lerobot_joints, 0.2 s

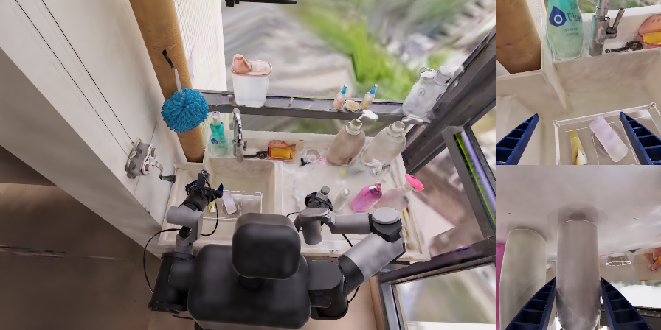R joints -74 -74 98 -134 -15 90 -144, 423 -322 74, 69 -36 -63, 47 88 0, 50. L joints -5 8 5 -138 -165 -80 -86, 438 205 103, 81 -15 -57, -16 -99 3, 102. Camera -90 11 1187, 51 2 -86, 6 -100 2
{"right_j1.pos": -74.4, "right_j2.pos": -73.7, "right_j3.pos": 97.7, "right_j4.pos": -133.9, "right_j5.pos": -14.9, "right_j6.pos": 89.7, "right_j7.pos": -143.9, "right_grip.pos": 49, "left_j1.pos": -4.5, "left_j2.pos": 8.3, "left_j3.pos": 5.1, "left_j4.pos": -138.3, "left_j5.pos": -165.2, "left_j6.pos": -80.4, "left_j7.pos": -86.1, "left_grip.pos": 100}

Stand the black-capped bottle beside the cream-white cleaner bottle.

{"right_j1.pos": -74.9, "right_j2.pos": -72.5, "right_j3.pos": 101.1, "right_j4.pos": -132.1, "right_j5.pos": -12.9, "right_j6.pos": 88.7, "right_j7.pos": -142.4, "right_grip.pos": 33, "left_j1.pos": -4.5, "left_j2.pos": 8.3, "left_j3.pos": 5.1, "left_j4.pos": -138.3, "left_j5.pos": -165.2, "left_j6.pos": -80.4, "left_j7.pos": -86.1, "left_grip.pos": 100}
